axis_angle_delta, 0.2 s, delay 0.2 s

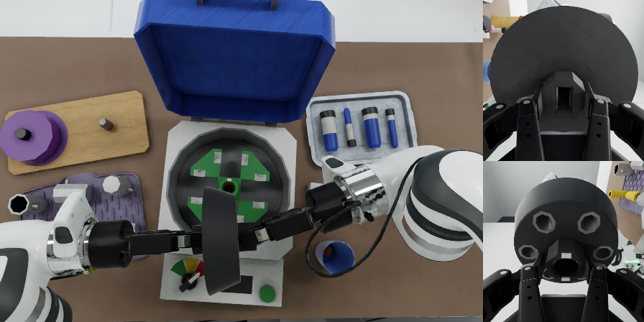R 400 -11 344, -34 94 0, 0 0 -100, 52. L 398 66 340, 5 -100 1, 2 1 100, 45. Camera 444 9 851, 16 -2 -99, 0 -100 2

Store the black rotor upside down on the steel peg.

right position: 0.1 0.0 -0.2; rotation: -0.11 -0.92 -0.38 0.1; gripper: 6.7
left position: -0.1 0.0 0.1; rotation: -0.08 -0.89 -0.46 0.6; gripper: 0.5
